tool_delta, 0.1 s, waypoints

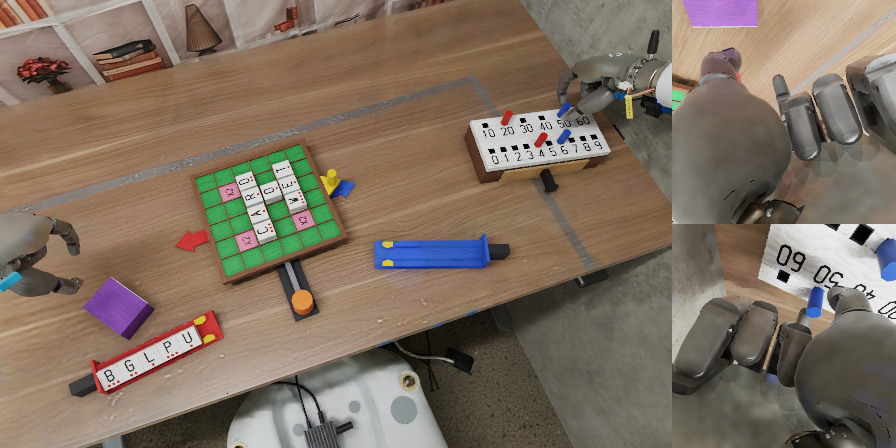R 449 704 594, 0 100 -1, -10 -1 -100, 25, tips -62 -145 230, -58 -178 230, -30 -138 133, -6 -138 135, 8 -150 123. L -387 633 237, 0 100 0, -33 0 94, 40, tips -67 140 221, -68 192 222, -35 150 122, -17 156 123, 5 158 114. Camera 783, 0 90 44, 100 0 0

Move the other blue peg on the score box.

R500498496501500500503t500500500i500500500 L501501500501500500502t500501500i500499500l500500500
